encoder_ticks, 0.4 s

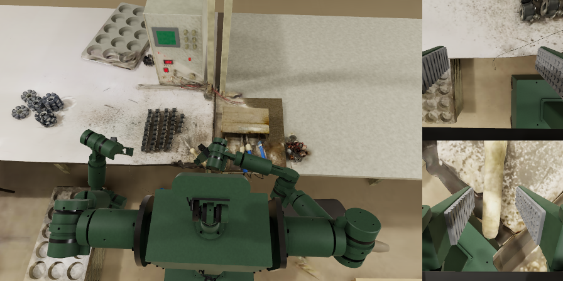R joints 150 -112 16 63 41 -83 -148, 432 62 9, 24 25 -94, 72 -69 0, 46. L joints -109 -86 109 -139 -7 139 -23, 396 435 104, 29 0 -96, -2 -100 -1, 85. Camera -131 0 1200, 49 1 -87, 4 -100 1
3751,768,2233,2768,2518,1108,363,46,808,1073,3292,472,1972,3625,1785,85

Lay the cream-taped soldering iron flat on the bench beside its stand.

3769,770,2252,2800,2527,1070,372,55,808,1073,3292,472,1972,3625,1785,85
